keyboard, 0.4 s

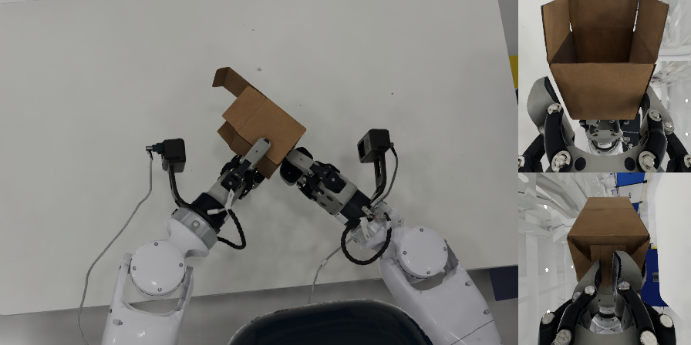R 50 1102 284, -77 -9 63, -16 99 -6, 12. L 2 1094 292, 61 14 78, 16 -99 5, 91. Camera 1297, 0 97 23, 100 0 0

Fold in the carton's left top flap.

R> d25 f3 s30 x1 L> d1 x41
